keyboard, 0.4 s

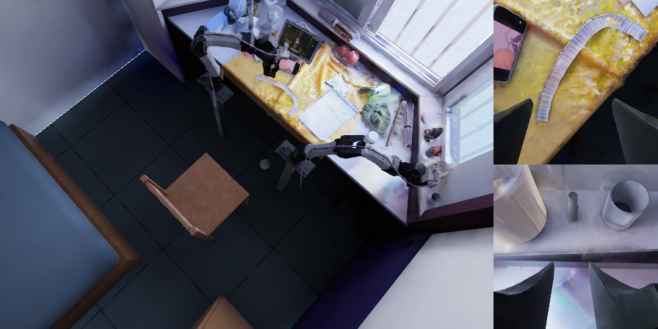R 888 1514 365, 88 45 -17, -19 1 -98, 38. L 152 1428 976, 69 73 -5, -7 0 -100, 86. Camera 1650, 0 96 29, 100 0 0

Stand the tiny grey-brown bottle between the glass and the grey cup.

R> f12 j1 z41
